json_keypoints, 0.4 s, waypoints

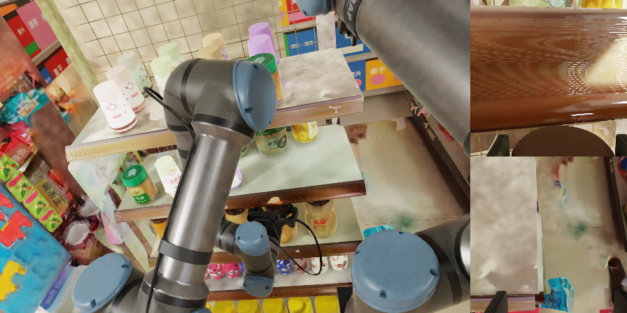R 378 -309 937, 47 -1 -88, 0 -100 2, 88. L 431 -26 444, 99 -15 -5, -15 -99 0, 87. Camera -287 -150 1231, 75 22 -62, 8 -97 -24
{"right": {"points": [320.9, -307.4, 1042.9, 377.3, -255.1, 936.3, 377.8, -362.7, 938.0]}, "left": {"points": [312.5, -8.0, 450.1, 422.9, -79.1, 443.5, 439.1, 27.0, 443.6]}}

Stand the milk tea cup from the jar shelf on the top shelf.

{"left": {"points": [233.8, 10.3, 460.6, 344.7, -59.0, 447.3, 359.1, 47.5, 446.4]}}
